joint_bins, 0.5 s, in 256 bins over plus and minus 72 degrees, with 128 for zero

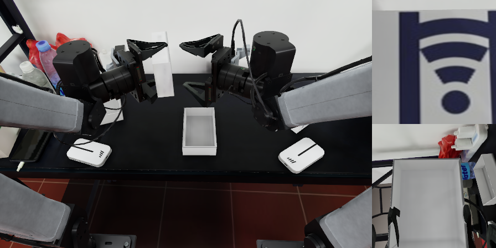R joints 22 88 35 48 -38 91, 343 20 203, 49 87 -7, -9 -2 -100, 97. L joints -5 83 28 52 48 -91, 354 77 202, 61 -79 -3, 7 1 100, 86. Camera -94 -8 519, 65 6 -76, 4 -100 -4

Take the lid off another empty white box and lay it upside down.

128 127 128 127 129 128 255 128 128 128 128 128 128 206
